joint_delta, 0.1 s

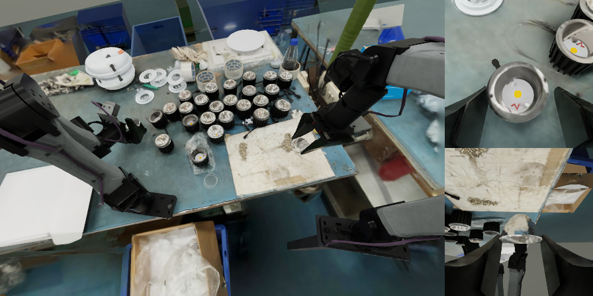R joints 20 86 64 -70 -20 86, 198 -141 137, -14 30 -94, -92 -40 1, 47. L joints 52 98 18 44 56 31, 278 459 29, 93 -14 -33, -14 -99 1, 79. Camera -89 0 571, 49 15 -86, 16 -98 -8

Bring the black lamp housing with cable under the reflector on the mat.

R500500500500500500494 L492505505512478482499
